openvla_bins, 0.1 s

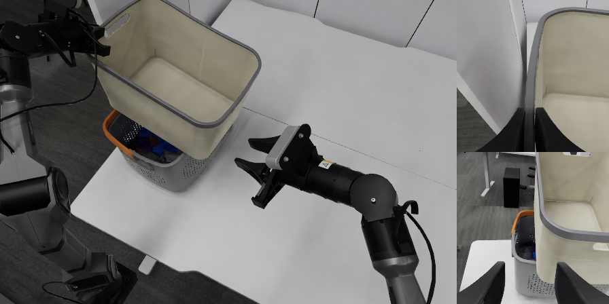R 37 3 600, -77 -27 58, 55 -74 38, 39. L -295 -273 742, 35 -42 84, 88 46 -13, 7. Camera 942, 0 -52 -86

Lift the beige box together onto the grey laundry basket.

128 128 128 128 128 128 102 125 128 132 126 130 126 0
